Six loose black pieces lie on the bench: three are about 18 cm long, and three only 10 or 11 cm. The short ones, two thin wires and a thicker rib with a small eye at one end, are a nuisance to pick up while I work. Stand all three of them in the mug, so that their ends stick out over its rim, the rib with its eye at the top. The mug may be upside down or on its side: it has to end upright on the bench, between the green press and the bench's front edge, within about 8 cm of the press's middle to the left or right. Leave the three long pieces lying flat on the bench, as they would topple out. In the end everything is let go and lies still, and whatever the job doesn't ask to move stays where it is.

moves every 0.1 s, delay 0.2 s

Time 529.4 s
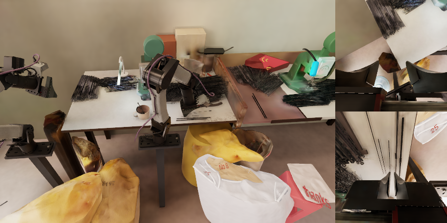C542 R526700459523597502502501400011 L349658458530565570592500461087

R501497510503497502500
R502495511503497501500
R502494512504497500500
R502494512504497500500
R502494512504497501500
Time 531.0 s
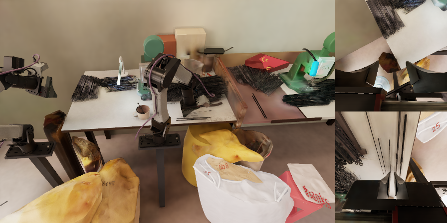C542 R526700460521598502503501400011 L349658458530565570592500461087

R502495508503498500500
R502495508503498500500
R502495508503498500500
R501496507503498500500
R500498505
R500499503
R501499502
R501499502
R501499502
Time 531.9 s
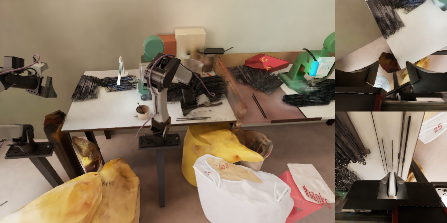C542 R526700461520598503505502400011 L349658458530565570592500461087

R502499504
R504499506
R503502505499500500500
R501505503498500501500
R499507500498500502500
R499506498498500502500
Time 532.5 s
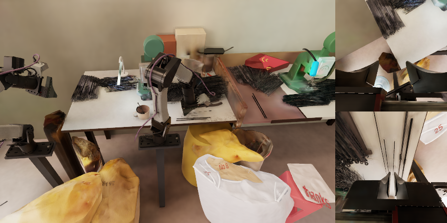C542 R527700462520598503505502400011 L349658458530565570592500461087

R499505499498500501500
R498506499498500501500
R499504499
R500503500
hold
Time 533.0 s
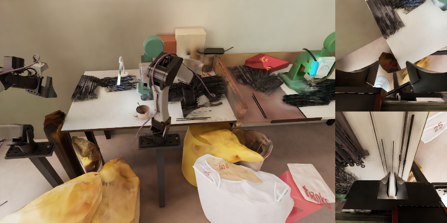C542 R526702461518598500505499400011 L349658458530565570592500461087

hold
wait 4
R500502500500501500490
R500502500500501500490
hold
hold
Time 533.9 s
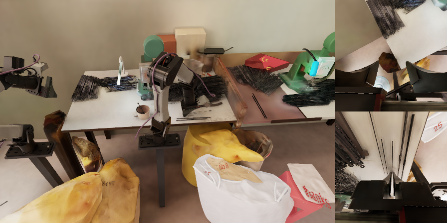C542 R526702461518598500505499400003 L349658458530565570592500461087

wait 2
R496480499499500502498
R492458499
R479453500500502507498
R463458497499504513498
R449468492497505518498
R437469491496506523498
